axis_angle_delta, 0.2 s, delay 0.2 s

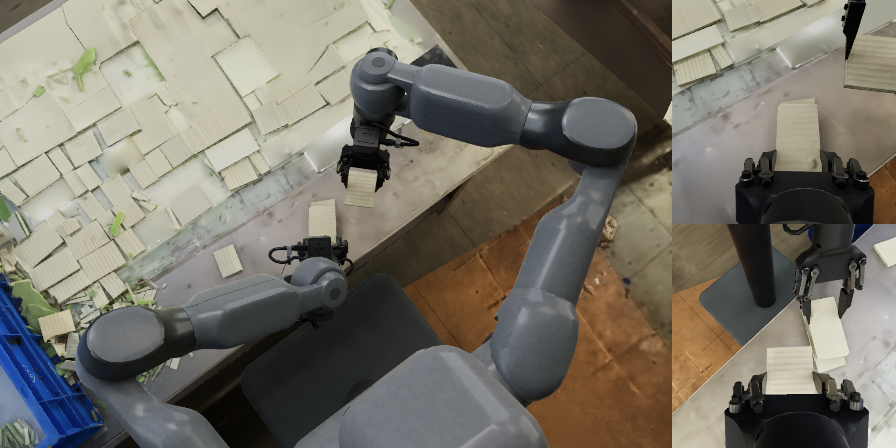R 402 -251 107, -25 24 -94, 69 72 0, 60. L 372 -129 33, 39 -27 -88, -56 -83 0, 58. Camera 163 -12 1400, 16 -11 -98, -59 -81 0

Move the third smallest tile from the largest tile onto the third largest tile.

right rotation: -0.46 -0.65 -0.61 0.1; gripper: 4.9
left position: 0.7 -0.6 -1.4; rotation: -0.83 0.27 -0.49 0.1; gripper: 4.6
